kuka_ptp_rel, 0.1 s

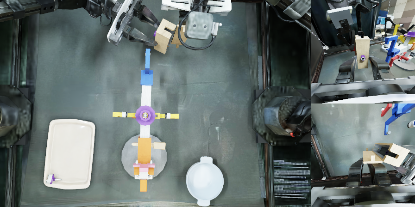R joints -40 19 -15 14 95 -123, 228 -111 181, -27 2 -96, 9 100 0, 7. L joints 46 32 6 80 -77 -51, 216 -34 172, -46 -89 -2, -89 46 1, 37. Camera -3 -2 699, 7 -5 -100, 0 -100 5

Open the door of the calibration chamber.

R: PTP_REL {A1 0.09, A2 0.38, A3 -0.59, A4 -0.28, A5 0.51, A6 -0.56}
R: GRIP(0.0)
L: GRIP(0.0)
